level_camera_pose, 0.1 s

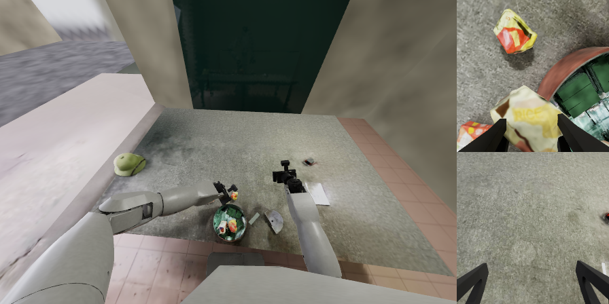R 343 734 428, 8 63 77, 99 -15 2, 89. L -19 913 312, 22 97 5, 51 -7 -86, 42. Base. Camera 1028, 0 77 63, 100 0 0
R586683357508563577599485502089 L495728328522597505551493414042 B500500500

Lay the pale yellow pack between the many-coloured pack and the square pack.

R586683357508563577599485502090 L489730335514599506551498414000
